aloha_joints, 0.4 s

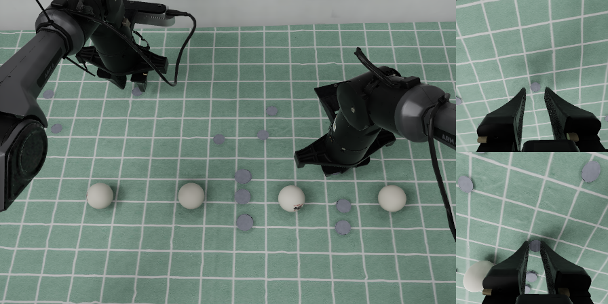R joints 25 113 -67 -2 44 10, 341 -153 14, 8 2 -100, 25 -97 0, 21. L joints -12 138 -118 -2 68 -2, 498 181 33, 11 -1 -99, -17 -99 -1, 30. Camera 10 -13 689, 47 4 -88, 0 -100 -4
[-0.218, 2.406, -2.066, -0.037, 1.181, -0.032, 0.30, 0.434, 1.966, -1.173, -0.034, 0.760, 0.178, 0.21]

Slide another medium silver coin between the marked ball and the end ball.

[-0.218, 2.406, -2.066, -0.037, 1.181, -0.032, 0.30, 0.447, 1.921, -1.088, -0.027, 0.745, 0.180, 0.16]
